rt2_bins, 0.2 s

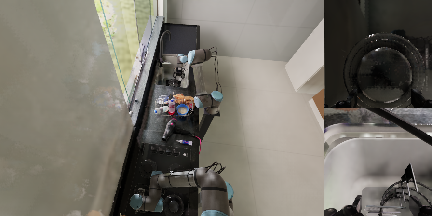R 382 -835 179, 0 61 -79, 100 1 0, 81. L 542 552 281, 0 0 -100, -100 0 0, 87. Camera 383 614 1640, 8 -57 -82, -99 -14 0

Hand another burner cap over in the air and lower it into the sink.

0 128 128 128 128 128 128 20 128 125 126 128 128 128 1
